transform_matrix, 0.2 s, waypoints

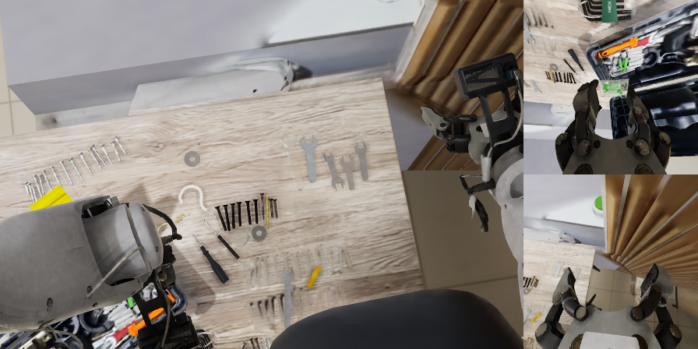R 463 -256 177, 81 10 -57, 14 -99 3, 121. L 308 204 116, -1 0 -100, -22 98 0, 45. Camera 170 63 1244, 21 -3 -98, -16 -99 0
right matrix: 0.566 0.137 0.813 0.463 0.103 -0.990 0.095 -0.256 0.818 0.029 -0.575 0.177; gripper: 0.121
left matrix: -0.976 -0.219 -0.006 0.308 -0.219 0.976 0.001 0.204 0.005 0.003 -1.000 0.116; gripper: 0.045

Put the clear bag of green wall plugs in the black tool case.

left matrix: -0.965 -0.261 -0.006 0.287 -0.261 0.965 0.001 0.234 0.006 0.003 -1.000 0.116; gripper: 0.001
